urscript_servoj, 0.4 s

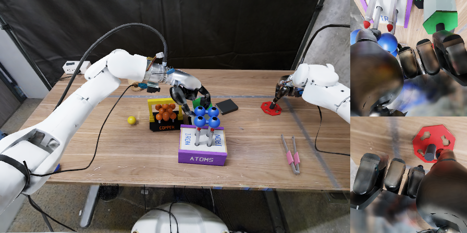R joints -19 -49 -42 -77 -35 -25 37, 670 -430 61, 0 1 -100, -84 55 1, 38, tips -24 -137 242, -22 -187 242, -3 -138 146, 20 -138 142, 36 -148 131. L joints 23 25 31 -84 17 -37 -55, 463 -45 195, -38 -34 -86, 65 -76 1, 35, tips -31 145 230, -32 190 231, -6 148 137, 11 154 131, 27 162 117. Camera 30 23 631, 68 1 -73, 1 -100 -1
servoj([-0.3400, -0.8527, -0.7361, -1.3510, -0.6175, -0.4402, 0.6442]) # right
rq_move(154) # right
set_thumb([-0.024, -0.137, 0.242]) # right
set_index([-0.022, -0.187, 0.242]) # right
set_middle([-0.003, -0.138, 0.146]) # right
set_ring([0.020, -0.138, 0.142]) # right
set_little([0.036, -0.148, 0.131]) # right
servoj([0.4036, 0.4386, 0.5431, -1.4664, 0.3001, -0.6534, -0.9554]) # left
rq_move(163) # left
set_thumb([-0.031, 0.145, 0.230]) # left
set_index([-0.032, 0.190, 0.231]) # left
set_middle([-0.006, 0.148, 0.137]) # left
set_ring([0.011, 0.154, 0.131]) # left
set_little([0.027, 0.162, 0.117]) # left

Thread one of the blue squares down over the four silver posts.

rq_move(146) # right
set_thumb([-0.024, -0.137, 0.241]) # right
set_index([-0.022, -0.186, 0.242]) # right
servoj([0.4163, 0.4382, 0.5435, -1.4520, 0.3153, -0.6758, -0.9337]) # left
rq_move(198) # left
set_ring([0.011, 0.154, 0.130]) # left
